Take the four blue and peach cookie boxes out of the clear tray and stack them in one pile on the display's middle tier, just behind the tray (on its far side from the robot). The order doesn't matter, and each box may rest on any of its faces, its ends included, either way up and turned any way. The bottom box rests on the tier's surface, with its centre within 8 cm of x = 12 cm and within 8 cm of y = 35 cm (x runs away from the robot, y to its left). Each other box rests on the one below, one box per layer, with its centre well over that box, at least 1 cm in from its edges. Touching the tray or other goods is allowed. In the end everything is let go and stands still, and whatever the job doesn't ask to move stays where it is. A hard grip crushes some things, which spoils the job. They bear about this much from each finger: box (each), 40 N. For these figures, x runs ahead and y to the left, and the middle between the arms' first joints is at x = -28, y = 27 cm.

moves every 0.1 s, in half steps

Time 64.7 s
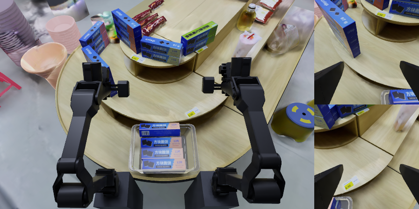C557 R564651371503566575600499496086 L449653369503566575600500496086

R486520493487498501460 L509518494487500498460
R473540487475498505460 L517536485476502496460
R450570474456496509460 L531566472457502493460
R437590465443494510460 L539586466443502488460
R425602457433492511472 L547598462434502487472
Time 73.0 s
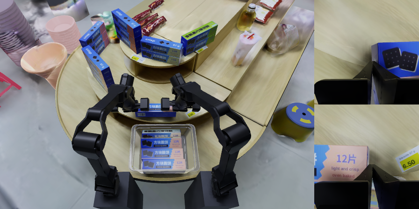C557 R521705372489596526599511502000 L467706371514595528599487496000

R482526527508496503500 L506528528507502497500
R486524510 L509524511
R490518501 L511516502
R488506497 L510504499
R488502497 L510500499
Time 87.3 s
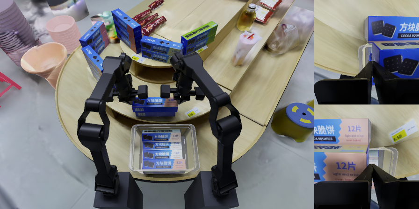C557 R521681367489599497599511499000 L467681365514599499599486501000

R481504572 L507504572
R484518542 L509518544
R486528524498498503500 L510530528498502496500
R487526508 L512526511
R487518501 L512516503
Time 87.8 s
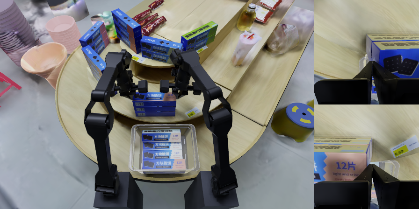C557 R520686376489599496599511498000 L467686374515599498599485502000

R488508497 L513506499
R488502497 L513500499
R488500497 L512498496
R488500497 L513498499
R488500497 L513498499
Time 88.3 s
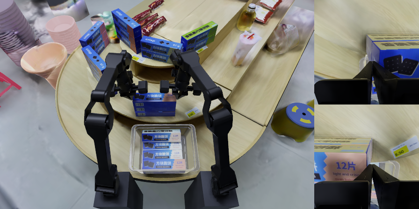C557 R520686376489599496599511498000 L466687374515599498599485502000

R488500497 L513498499
R488500497 L513500499
R488500497 L511500498
R488500497 L514498497
R488500497 L513498499
R488500497 L513498499
R505502496 L494500498
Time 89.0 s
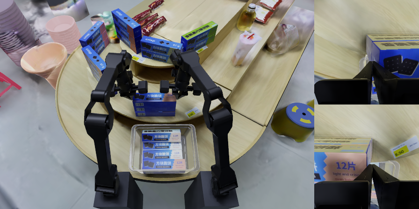C557 R520686376488599496599512498000 L466687374515599498599485502000

R524504497 L478502497
R522502486 L478498486
R519498474 L482496473
R512490438501500498500 L489490437502500501500
R511484408 L490484407
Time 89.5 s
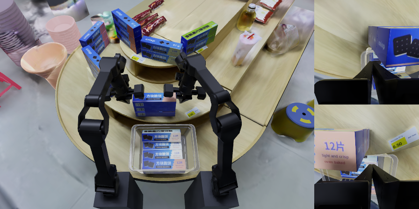C557 R524685367486599496599514500000 L463685365518598498598482500000

R514512385503500499500 L502508386504500501500
R520538376504500501500 L512536378
R524566381 L522564380
R523578386503500499500 L529576385503500499500
R524588389 L532584387
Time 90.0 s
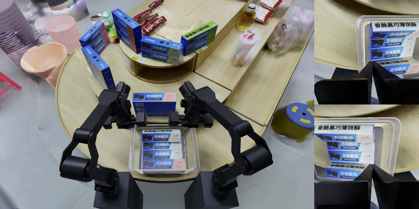C557 R529697337486599499599514500000 L468697335518598501598482499000

R524586389503498499500 L532582391504500501500
R523586393 L529582395
R520586398503500499500 L526584397503498499500
R516580419 L520576420
R511574437 L513572437
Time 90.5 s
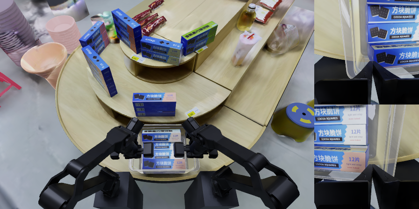C557 R534717313486599502599514501000 L474716311518598504598482500000

R505554460 L507554461
R503542473 L502542475
R501520488 L501520491
R501508496 L501506496
hold
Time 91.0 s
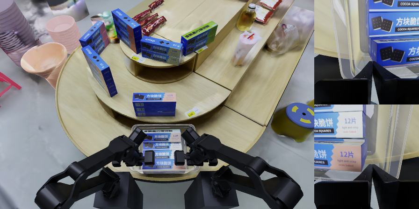C557 R535723308486599502599514501000 L475723307518598504598482499000

hold
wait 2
R492510504504500501500 L502512504506500502500
R483518508509500501500 L503526507509502501500
R487522506507500500500 L502530504506502502500
R496524502 L500528500
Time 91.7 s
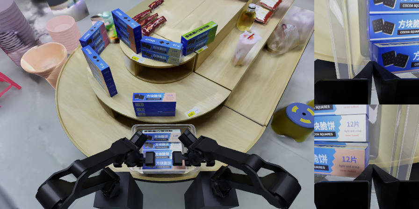C557 R533727309486599507599514501000 L475728308517598509599483498000

R500526500 L498526499
R500526500 L498526499
R498526499 L503526499
R494526498 L506528499
R486514500 L513516499
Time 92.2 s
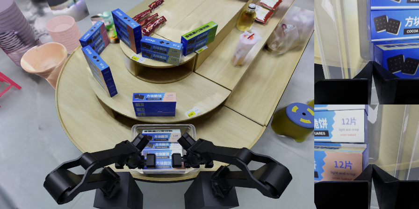C557 R532733309486599507599513502000 L476734308517598509599483498000

R481504499 L519502501
R483496501 L517496499
R489492502 L512492501
R492482504 L506484502
R493476507 L504476508
